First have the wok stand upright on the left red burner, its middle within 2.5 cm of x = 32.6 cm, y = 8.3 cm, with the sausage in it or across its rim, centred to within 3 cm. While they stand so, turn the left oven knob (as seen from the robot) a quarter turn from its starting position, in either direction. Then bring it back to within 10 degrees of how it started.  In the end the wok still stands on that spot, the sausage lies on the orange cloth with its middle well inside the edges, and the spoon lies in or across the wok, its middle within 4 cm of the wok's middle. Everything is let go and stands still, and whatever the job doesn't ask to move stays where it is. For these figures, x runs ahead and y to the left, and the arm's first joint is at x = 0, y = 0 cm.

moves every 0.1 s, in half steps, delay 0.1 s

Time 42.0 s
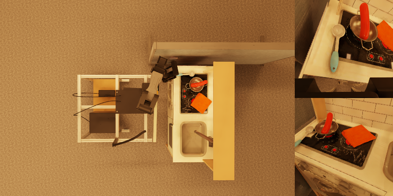C592 R552999274569571484512467406030

R513534515507504490500
R512530517507504490500
R509528513506504492500
R508516511505502494500
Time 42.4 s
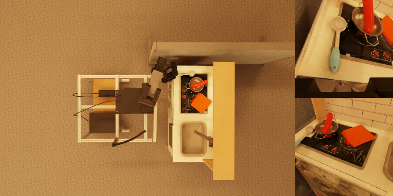C592 R552999274570570483510467406030

R506514510505502494500
R507514508503502495500
R504518504
R504518500
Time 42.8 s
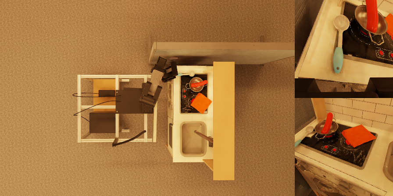C592 R553999276570569485510469405030

R504518500
R505514503
R504508502
R504504502
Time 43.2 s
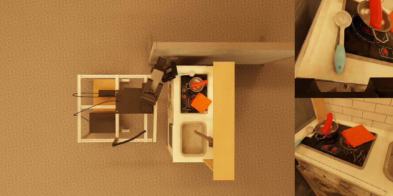C592 R553999276570569485510469405030

hold
hold
R502500496
R502500496
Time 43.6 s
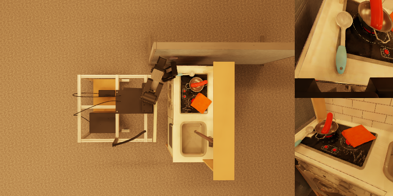C592 R553999276571569485510470405030

R502500496
hold
hold
hold
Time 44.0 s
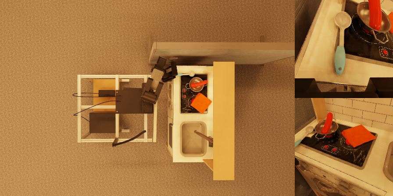C592 R554999276572568484509469405030

hold
R495504502500500500493
R490508506500500500493
R492510507500500500487
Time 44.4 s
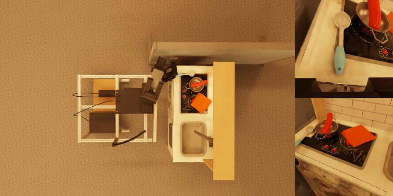C592 R553999276572568484508469405024

R495508506502500501489
R500506504503500499488
R501508503503500499496
R500512500503500499495
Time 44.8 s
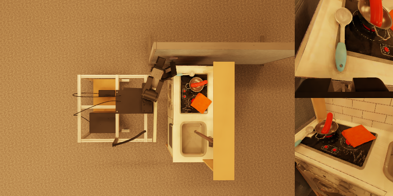C592 R552999276571568483508468406003

R499514497
R501510498
R502508496
R500508496
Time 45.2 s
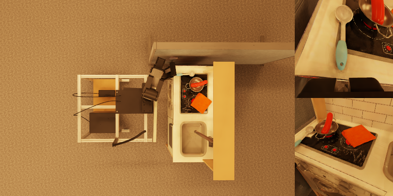C592 R552999276572568484508469405000

R499506493
R499504493
R500504491
R500504491
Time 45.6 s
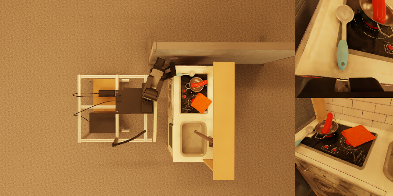C592 R552999276572568486508471405000

R500504491
R500502491
R498502490
R499500488
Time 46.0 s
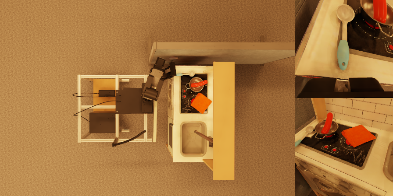C592 R552999277572568486508471405000

R499500488
R499500488
R498500490
R498500490
R500498487493500501507
R499498484491502500507
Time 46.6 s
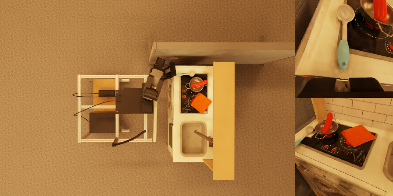C592 R552999277572568486508472404000

R500496482488502501509
R499494479487504500507
R501494480485506499510
R501492476481508497508
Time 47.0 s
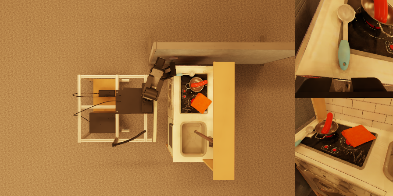C592 R552999277572568486508471405005

R500492473481508497510
R500490469478508496507
R501490467479506494508
R500490464476506495506
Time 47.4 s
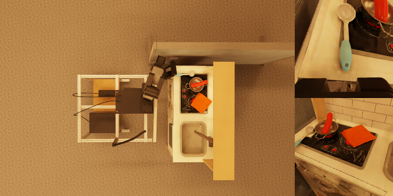C592 R552999278570569482506470405014

R500490464479504494505
R501490462479504494500
R501490462480502495500
R500492464480502495500
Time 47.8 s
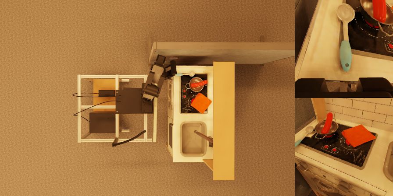C592 R552999278571568480504468405016

R500492464480502495500
R500492464480502495500
R500492464481502497500
R500492464481500497500
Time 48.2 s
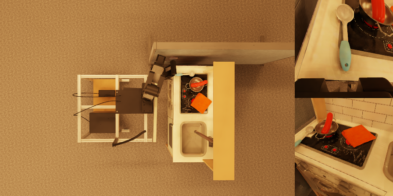C592 R552999278571567479503468405016

R501494467481500497500
R501494467481500497500
R501494467483500498500
R501494467482500496500
R501494467481500497500
R501494467481500497500
R500496464481500497500
R500498464481500497500
R501502462481500497500
R500506460481500497500
R500508460483500498500
R500510455481500497500
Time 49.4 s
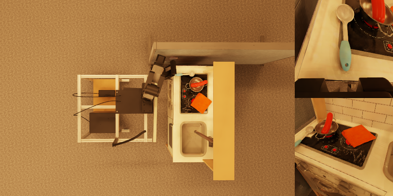C592 R552999278571567480503468405016

R501508453481502497500
R500506451479502498500
R499502448477502497500
R500498446475502497500
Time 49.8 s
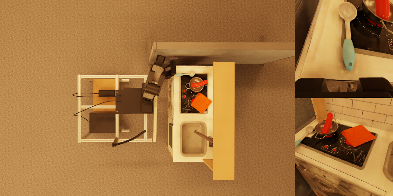C592 R552999279571568482504471404016

R500496446474502498500
R500496446474502498500
R501494445474502498500
R501494445474502498500
R500494446474502498500
R499494444474502498500
R501494445474502498500
R499494444474502498500
R501494445474502498500
R500500500500500500500
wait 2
R500500496
R498500495
R499500493496498500493
R499500493496494500493
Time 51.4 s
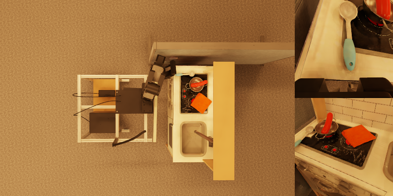C592 R552999279571568482504471404016

R500502491496490500491
R497504496496488503495
R500502496497490501495
R500498496499494502500
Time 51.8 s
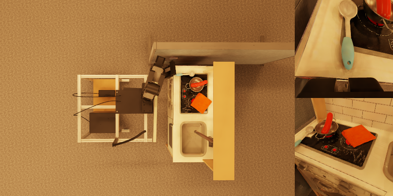C592 R552999278572567483506469405000

R500496496
R500496496
R500496496
R500494496
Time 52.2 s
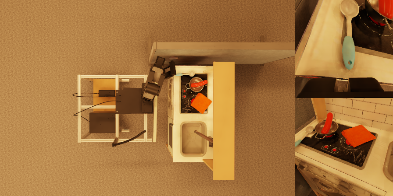C592 R552999278572568485508470405000

R500494496
R500494496
R500494496
R500496496
R500496496
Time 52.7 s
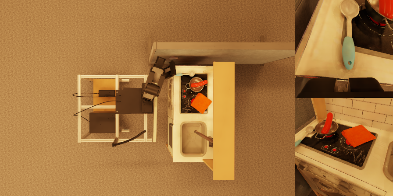C592 R552999278572568485508470405000

R500498496
R500498496
hold
hold
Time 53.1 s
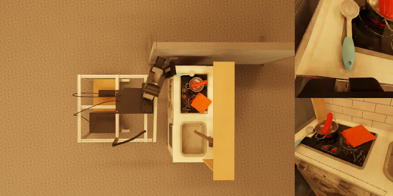C592 R552999278572568485509470405000

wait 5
R499498493
R499494488
R499492484
R498492481
R498492481
R499494479493502501500
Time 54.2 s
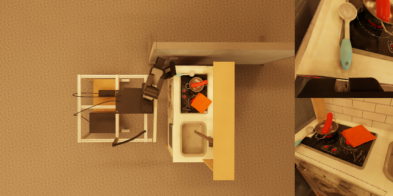C592 R552999277572568486509471405000

R499496479491502500514
R499498479491502500507
R499498479489504499508
R499498475486506497500
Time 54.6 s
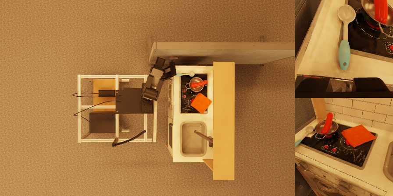C592 R552999277572568485509470405005

R498500481487508498511
R499502479488508496507
R500506491495508497508
R502506514505508498500
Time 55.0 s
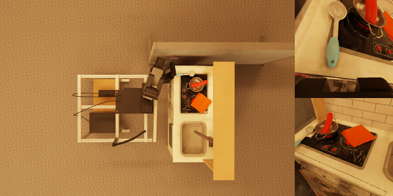C592 R552999269572565474508456410013

R502506532513508497506
R504508538513508497500
R504510542517508497500
R504512546521506497500
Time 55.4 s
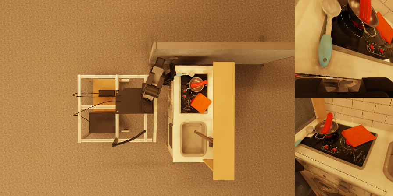C592 R552999266571562468505449414019

R505512554529504496500
R506514561532504498500
R506516565535504497500
R505516563532502498500
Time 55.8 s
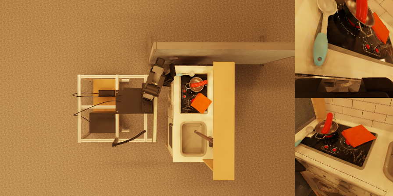C592 R552999265572560465504446416019

R504516555530502499500
R503514544522500500500
R501510530515500501500
R501506521509498500500
